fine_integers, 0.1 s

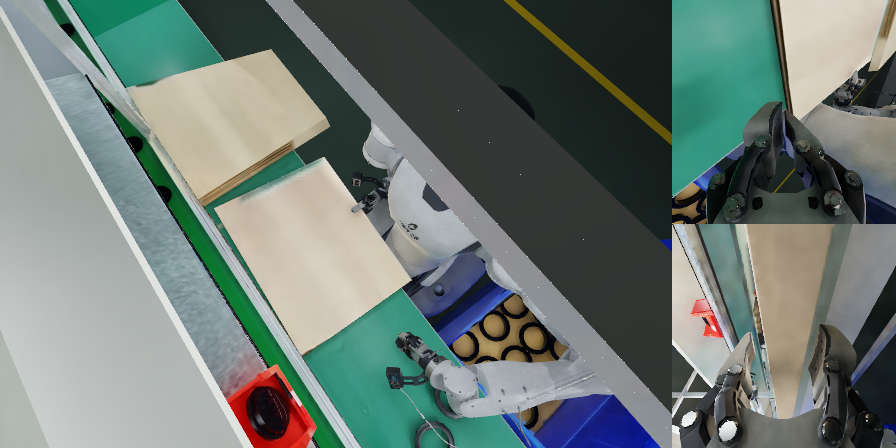R 138 -206 15, 100 -5 -1, -1 0 -100, 57. L 310 215 129, 3 -72 -70, -16 -69 71, 0. Camera 462 89 1239, -19 -24 -95, -78 63 0
13755,-20559,1544,-11929,12514,-12422,5683,30976,21508,12945,23378,-1734,1083,0

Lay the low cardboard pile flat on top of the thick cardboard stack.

14120,-20654,1613,-11923,12459,-12443,5576,31205,22057,13445,23360,-1764,1125,0
